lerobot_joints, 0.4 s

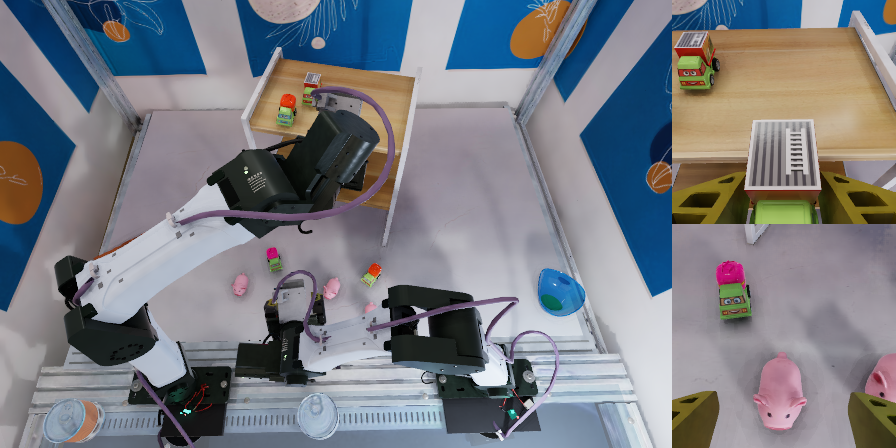R joints 87 120 73 -31 59 75, 158 80 60, 86 8 -50, 9 -100 1, 64. L joints -62 97 114 -53 -42 -25, 302 -24 394, 87 -22 -45, -25 -97 -1, 31. Camera -110 -11 850, 50 0 -87, -2 -100 -1
{"right_j1.pos": 87.3, "right_j2.pos": 119.5, "right_j3.pos": 72.8, "right_j4.pos": -31.4, "right_j5.pos": 59.4, "right_j6.pos": 75.5, "right_grip.pos": 69, "left_j1.pos": -61.9, "left_j2.pos": 96.8, "left_j3.pos": 113.9, "left_j4.pos": -52.6, "left_j5.pos": -41.7, "left_j6.pos": -25.5, "left_grip.pos": 34}

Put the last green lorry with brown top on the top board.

{"right_j1.pos": 85.9, "right_j2.pos": 123.4, "right_j3.pos": 71.7, "right_j4.pos": -25.0, "right_j5.pos": 59.2, "right_j6.pos": 73.1, "right_grip.pos": 69, "left_j1.pos": -56.8, "left_j2.pos": 105.4, "left_j3.pos": 122.1, "left_j4.pos": -50.5, "left_j5.pos": -39.0, "left_j6.pos": -23.0, "left_grip.pos": 28}
